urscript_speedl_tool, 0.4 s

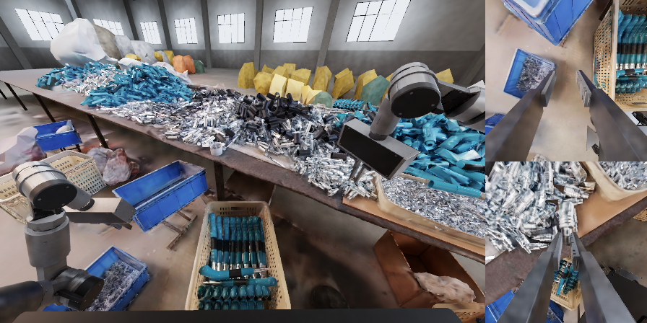R 362 332 405, 19 95 23, 41 14 -90, 10. L -398 495 334, 0 96 28, 100 0 0, 28. Base. Camera 441, 0 56 83, 100 -1 0

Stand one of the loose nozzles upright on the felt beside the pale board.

speedl(in_tool([-0.007, -0.015, -0.006, 0.04, -0.07, 0.04]), a=5) # right
rq_move(255) # right
speedl(in_tool([0.000, 0.000, 0.000, 0.00, 0.00, 0.00]), a=5) # left
rq_move(178) # left
set_base([0.000, 0.000, 0.000])
